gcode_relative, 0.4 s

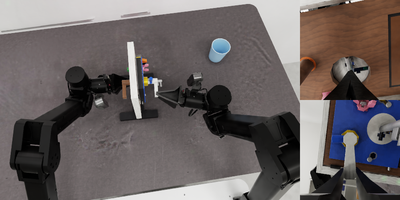R 381 -63 164, 29 96 6, 15 2 -99, 16. L 460 21 120, -6 -100 0, 17 -1 -99, 0. Camera 149 -6 747, 35 -4 -94, -14 -99 -1

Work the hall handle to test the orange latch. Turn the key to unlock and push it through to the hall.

T1 G91 G1 X0.0 Y0.0 Z0.0 A0.0 B0.0 C0.0 S0.0
T2 G91 G1 X0.6 Y15.2 Z-1.1
